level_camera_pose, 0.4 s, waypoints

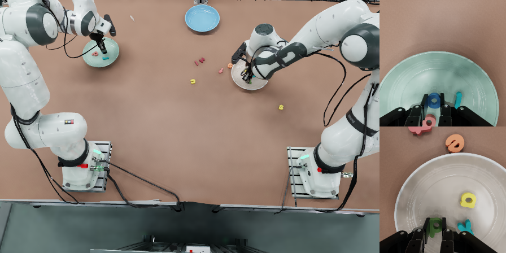R 291 1148 712, 2 100 -2, 59 0 81, 23. L -481 1146 901, -2 100 -2, 42 -1 -91, 24. Camera 1174, -1 93 37, 100 1 0
R573787428502600498559500581023 L380787475498600498542499409024

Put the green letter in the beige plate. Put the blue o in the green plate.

R571788430500600499560500580000 L381788479500600500540500408000
